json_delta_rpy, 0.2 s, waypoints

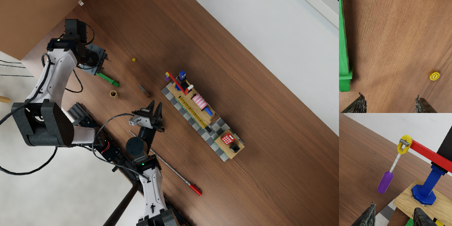R 274 171 170, 87 47 -14, 49 -81 30, 29. L 240 454 112, 24 -1 -97, 91 34 23, 37. Camera 236 56 911, 7 8 -99, 72 -69 -1

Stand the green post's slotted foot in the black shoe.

{"right": {"position": {"x": 0.1, "y": 0.3, "z": 0.4}, "rotation": {"roll": -0.1, "pitch": 0.4, "yaw": -0.2}, "grip": 0.32}, "left": {"position": {"x": -48.2, "y": 45.7, "z": -18.7}, "rotation": {"roll": 7.5, "pitch": 15.2, "yaw": -3.2}, "grip": 0.41}}
